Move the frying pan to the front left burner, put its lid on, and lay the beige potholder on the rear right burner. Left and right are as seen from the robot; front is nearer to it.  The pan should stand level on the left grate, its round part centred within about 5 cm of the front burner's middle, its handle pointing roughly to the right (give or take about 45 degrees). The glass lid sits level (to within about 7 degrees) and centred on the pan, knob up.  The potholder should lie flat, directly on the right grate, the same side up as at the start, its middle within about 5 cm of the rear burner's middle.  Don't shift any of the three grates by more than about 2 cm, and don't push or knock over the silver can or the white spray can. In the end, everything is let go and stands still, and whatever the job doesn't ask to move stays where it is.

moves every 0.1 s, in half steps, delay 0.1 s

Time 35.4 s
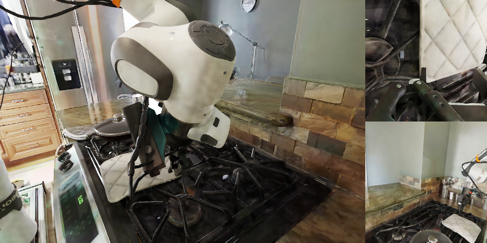C522 R486573367474583550464444574065e403452344

R502560506496502495500
R501550504
R501544504
R501536504
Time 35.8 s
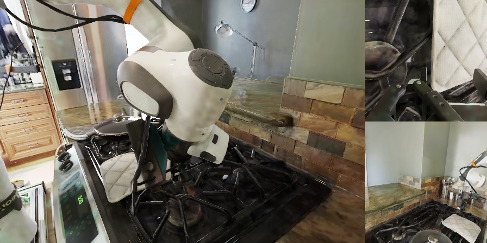C522 R486581367475583550464444575065e408453347

R499534504
R497534505
R498534507
R498532507
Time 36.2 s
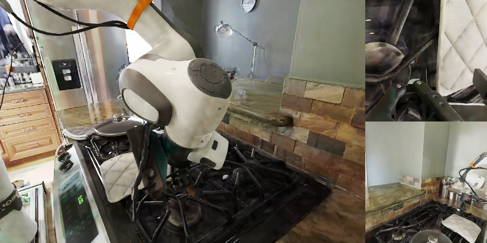C522 R486584368475583550464444575065e410454348

R495528510495500497479
R494524515495500497479
R494522515495500497482
R495518510497502497460
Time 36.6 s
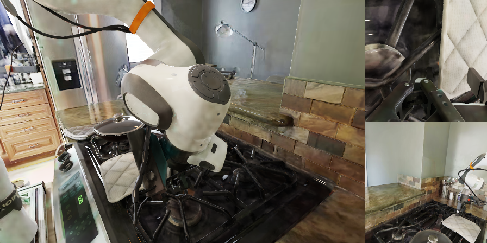C522 R486586369474583550464444575047e411454349

R496516506496502495460
R497516503496502495460
R497514503496502495469
R497512503497502497479
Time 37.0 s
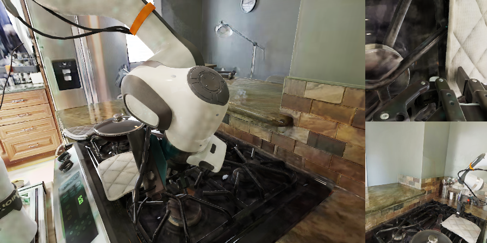C522 R486587369474583550464444575018e412454349

R497512503495502497484
R497512503495502497484
R497512503495502497484
R497512503
R497512503
R496512501
R496512501
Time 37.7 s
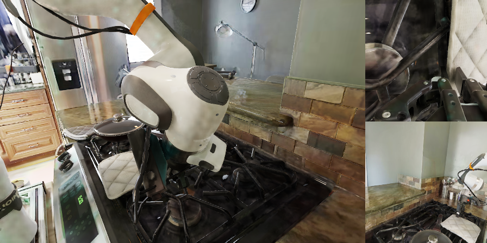C522 R486587370475583550464444575016e411454349

R496510499
R496510499
R495510497
R495510497
R495510497
R495510497
R495510497
R495510497
R497492497
R496472495
R509460470
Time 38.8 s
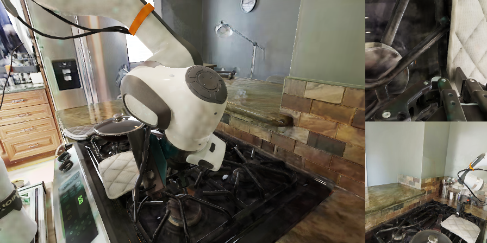C522 R486587370475583550464445575016e411454349

R521452442
R539438420500500500490
R549426406506500504490
R556398429516498510490
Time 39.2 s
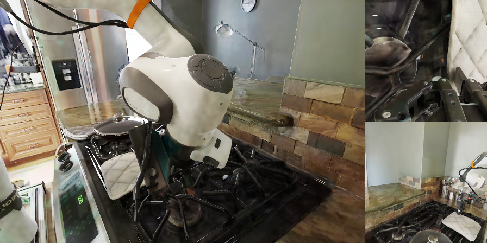C522 R490582364478584549464446576015e410454347

R563380454524496515490
R575374479527494518490
R588376498530496520490
R611400510527498518490
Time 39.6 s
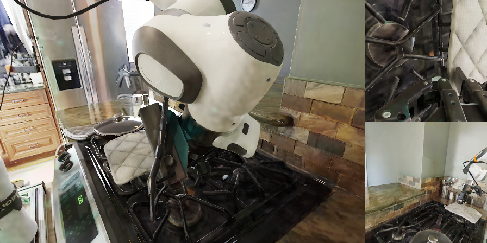C522 R498565359475577559467436569015e413455346

R626422513523502518490
R640458517516506516490
R650486520509506514490
R652504521506508513490
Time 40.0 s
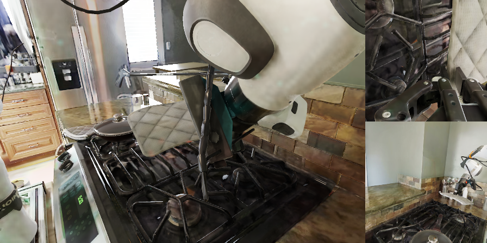C522 R516552363475568569472427563015e426462347

R653512523504508511490
R652514521504508511490
R652512519503508509490
R645510517503506509490
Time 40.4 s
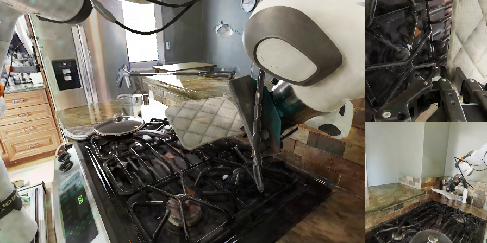C522 R539554368480567572478425563015e442475348

R638510515503506509490
R609508510503502509490
R582510505501500508490
R546508498501496508490
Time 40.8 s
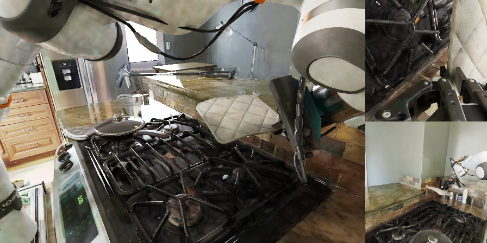C522 R559555372484565574483424563015e454491344

R519504494501494508490
R501500491500494506490
R493496492502494506490e511532482
R489494493502496506490
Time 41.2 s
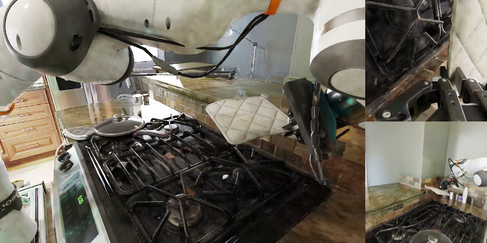C522 R565556372484566574484425564015e459501341

R485494494503496508490
R485496492503496508490
R485498492503496508490
R485498492503496508490
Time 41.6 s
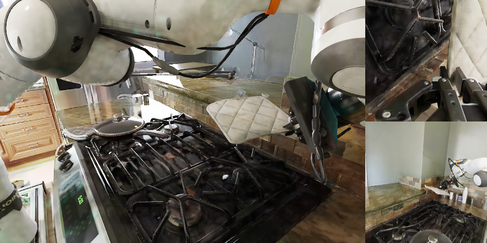C522 R565556372484566574483425564015e459501341

R485498492503496508490
R483498493503496508490
R483498493503496508490
R483498493503496508490
R483498493503496508490
R483498493503496508490
R487498494502496506490
R494500496
hold
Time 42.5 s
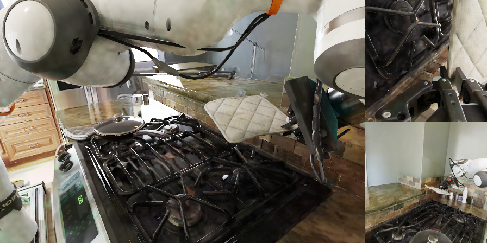C522 R563556371482565574485424563015e459502340

hold
hold
hold
hold
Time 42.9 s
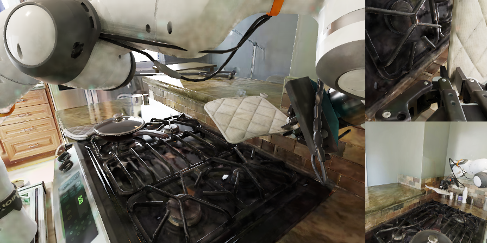C522 R563556371481564574485424563015e459503340

hold
hold
hold
hold
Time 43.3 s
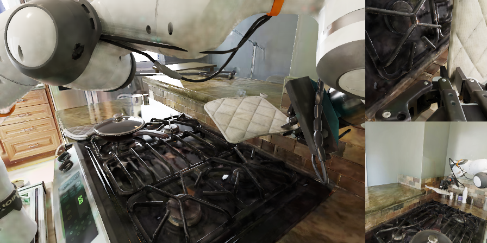C522 R563556371481564574485424563015e459504340

R502518493493500498490
R504536486484500497490
R508564474472500492490
R514588466461500490490
R510578473465498489490
R508578474465498489490
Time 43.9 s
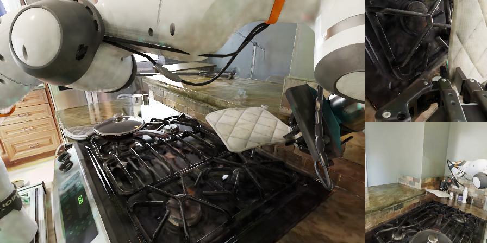C522 R564563368482572567484430570015e460504341

R507574470467498488490
R505570465467498488490
R501550470475498489490
R498540473480498490490
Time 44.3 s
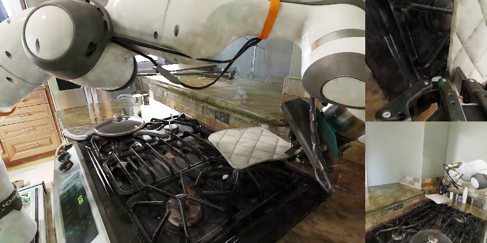C522 R566573366484581557482441579015e460504346

R496534476482496491490
R494532475485496492490
R492530477485496494490
R493526479487498494490
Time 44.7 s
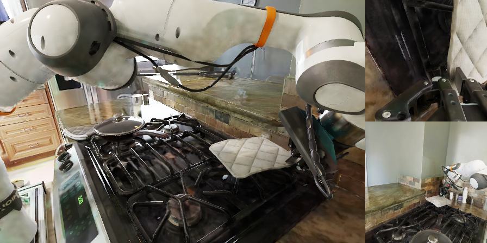C522 R567578365486584552481446582015e460504348

R494524483487498494490
R495524485489496493490
R493524485492496494490
R495524485492496494490
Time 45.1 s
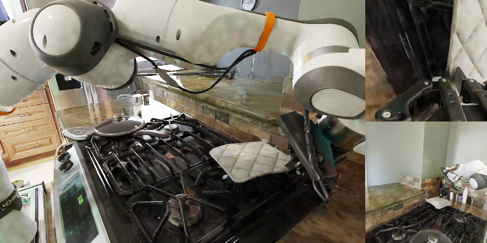C522 R567581364486585551481447583015e460504349

R494520483492496494490
R497516484492496494490
R497510486492496494490
R497508486492496494490
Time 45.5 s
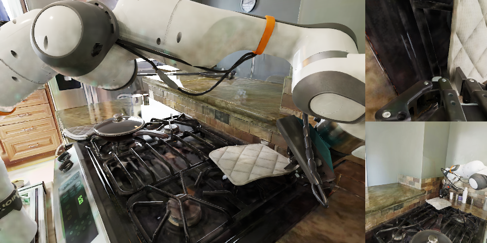C522 R566583364486585551481447583015e460504349

R497508486492496494490
R497508486492496494490
R497508486492496494490
R496506489494498496490
R495504491494498496490
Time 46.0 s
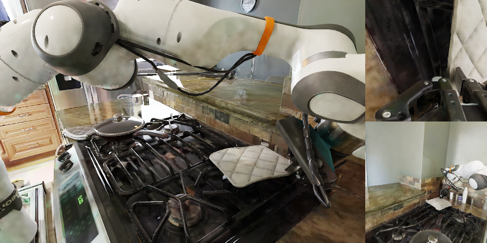C522 R567583363486586549480449584015e460504350

R496502493
R496502493
R496502493
R496502493
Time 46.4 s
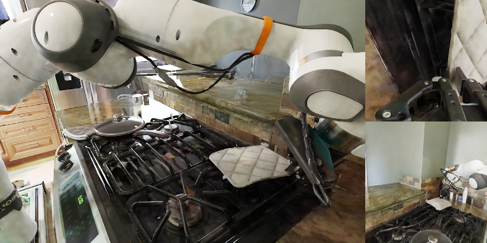C522 R567583363487587548479450584015e459503351

R496502493
R496502493
R496502495
R499502496
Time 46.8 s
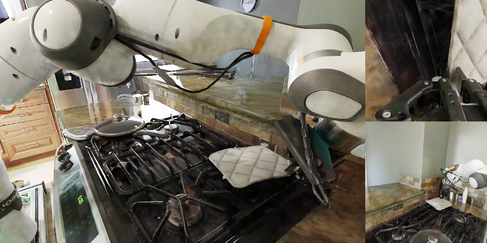C522 R566583363487587548479451584015e459502351

R499504496
R499504498
R499504498
hold
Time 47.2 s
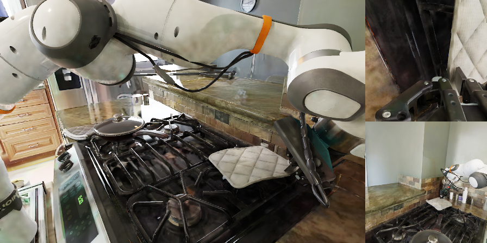C522 R566583363487587548479451584015e459502351

hold
R501502497500500500518
R501502497500500500518
R501502497500500500518
R499498503501500502509
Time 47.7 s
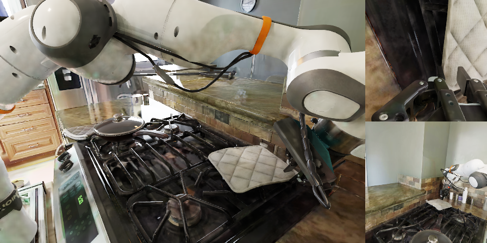C522 R566584362488588547478452585028e459501352

R499496504
R500494506
R500494506
R501494504
R501494504
R501494504
R501494504
R505492490
R508490474
R510472461
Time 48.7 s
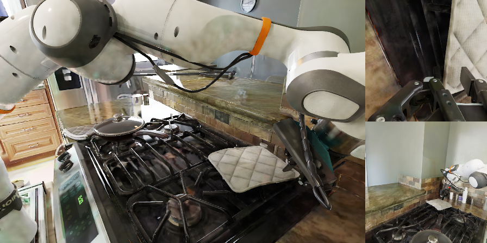C522 R566584361488588546478452585033e459501351

R509456451
R499424454503500503515
R491398461503500503515
R485386473503498503520
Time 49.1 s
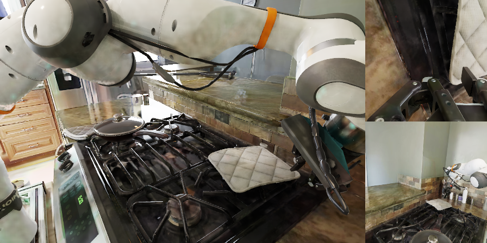C522 R567578354489588546478453585041e459501348

R481380481504500505510
R481400487504500505511
R482422489502502506500
R485454494503502508500
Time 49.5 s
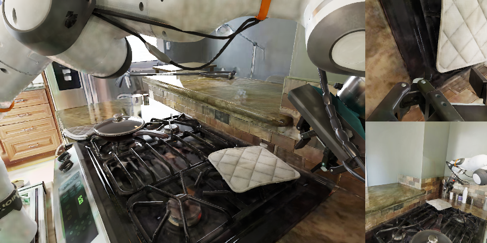C522 R566563351490588547477452585058e457496345

R489476499503502508500
R491488503503500508500
R492492503503500508500
R492492503502500506500
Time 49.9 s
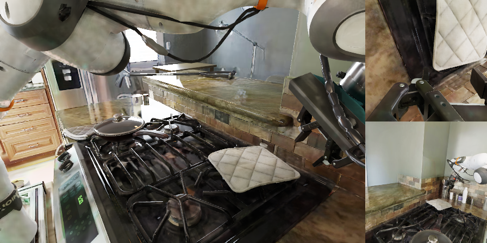C522 R565560350490588547477452585059e456495345

R494492502502500506500
R494492502502500506500
R494492502502500506500
R494492502502500506500
R494492502502500506500
R498494501
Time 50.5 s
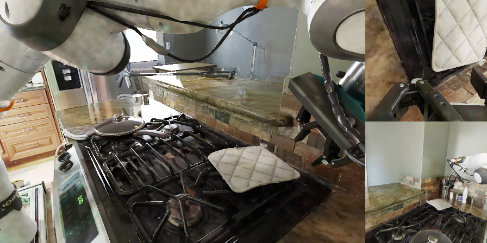C522 R564559350489587547477452584059e456495345

hold
R503502501
R503504503
R504504505
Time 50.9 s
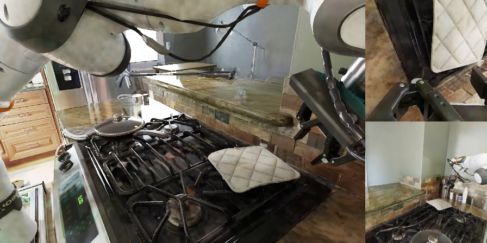C522 R564558350488587547478451584059e456496344

R504502505
R503502503
R503502503
R503502503
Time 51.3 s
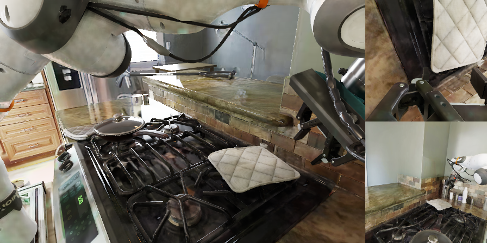C522 R564558350488587547478451585059e456496344

R501502504
R501502504
R501502504
R501502504
R501502504
R501502504
R501502504
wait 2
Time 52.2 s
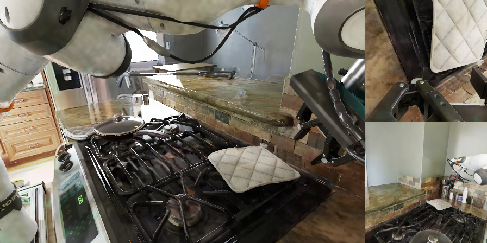C522 R564558350487587548478451584059e457496344

hold
hold
hold
hold
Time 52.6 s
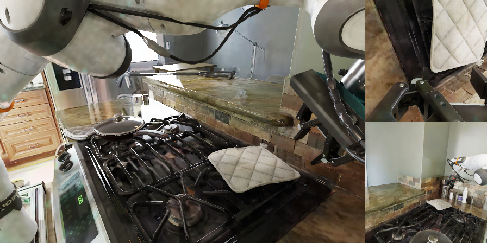C522 R564559350487587548478451584059e457496343

hold
hold
hold
hold
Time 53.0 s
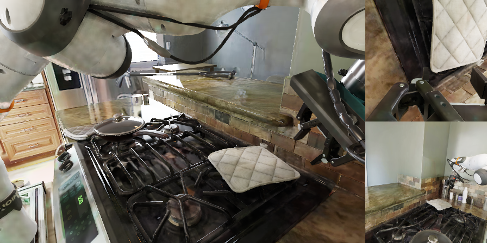C522 R564559350487587548478451584059e457496343

hold
hold
hold
hold
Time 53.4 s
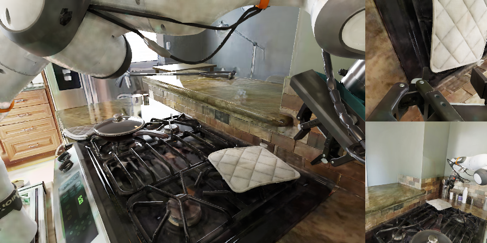C522 R564559350487587548478451584059e457496343

done
